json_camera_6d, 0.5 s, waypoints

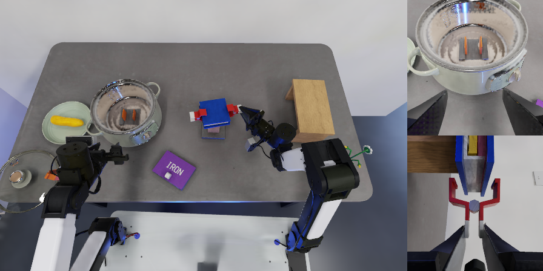R 139 -94 843, -68 -67 31, 0 -42 -91, 16. L -291 31 700, -1 -43 90, 100 0 0, 56. Camera 855, 0 -41 -91
{"right": {"position": [0.139, -0.094, 0.843], "rotation": [-0.736, 0.617, -0.279, -0.004, -0.416, -0.909], "gripper": 0.016}, "left": {"position": [-0.291, 0.031, 0.700], "rotation": [-0.001, -0.902, -0.432, 1.000, -0.004, 0.005], "gripper": 0.056}}

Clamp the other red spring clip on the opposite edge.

{"right": {"position": [0.127, -0.093, 0.842], "rotation": [-0.740, 0.610, -0.283, 0.002, -0.419, -0.908], "gripper": 0.044}, "left": {"position": [-0.290, 0.030, 0.701], "rotation": [-0.002, -0.904, -0.428, 1.000, -0.005, 0.005], "gripper": 0.057}}
